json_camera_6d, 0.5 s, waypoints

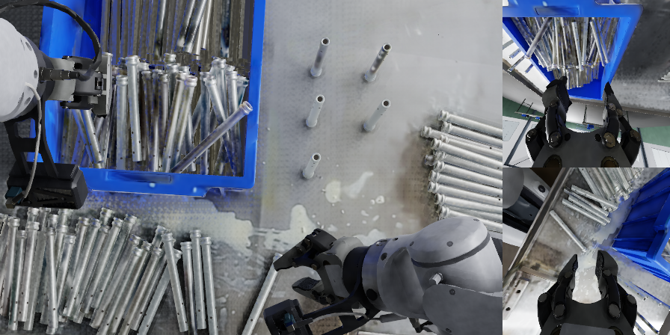R 51 123 871, -60 9 80, -41 -89 -21, 33. L -188 -86 766, 15 -5 99, -99 -4 15, 60. Camera 968, 0 -16 -99
{"right": {"position": [0.051, 0.123, 0.871], "rotation": [-0.689, 0.449, -0.569, -0.408, -0.889, -0.208], "gripper": 0.033}, "left": {"position": [-0.188, -0.086, 0.766], "rotation": [-0.032, 0.998, 0.054, -0.988, -0.040, 0.147], "gripper": 0.060}}

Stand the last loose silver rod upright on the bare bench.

{"right": {"position": [0.011, 0.169, 0.900], "rotation": [-0.559, 0.806, -0.195, -0.809, -0.582, -0.084], "gripper": 0.034}, "left": {"position": [-0.188, -0.086, 0.766], "rotation": [-0.033, 0.998, 0.053, -0.988, -0.041, 0.147], "gripper": 0.060}}
